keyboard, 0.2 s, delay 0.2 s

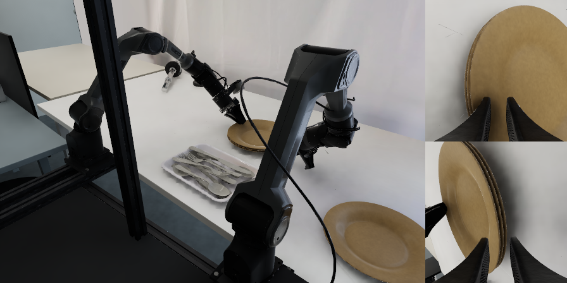R 232 452 777, -34 61 72, 26 79 -55, 19. L 106 463 980, 67 70 -25, 26 -53 -81, 14. Camera 510, 0 49 87, 100 0 0

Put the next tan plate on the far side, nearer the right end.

-
